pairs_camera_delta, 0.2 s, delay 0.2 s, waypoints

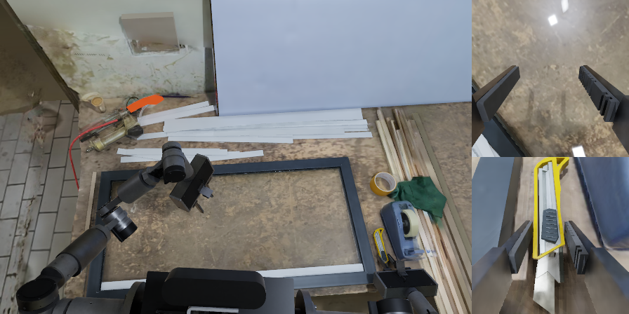R 512 348 1176, -5 -31 95, 100 -5 3, 30. L -101 153 1149, 22 56 80, -46 78 -42, 57. Camera 1221, 0 -46 -89

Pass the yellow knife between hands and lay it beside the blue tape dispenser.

R: position x=+0 y=-3 z=-5 rotation rx=+0.1 ry=+0.2 rz=+0.3 grip=+11 | L: position x=+0 y=+0 z=+0 rotation rx=+0.0 ry=-0.1 rz=+0.1 grip=-1
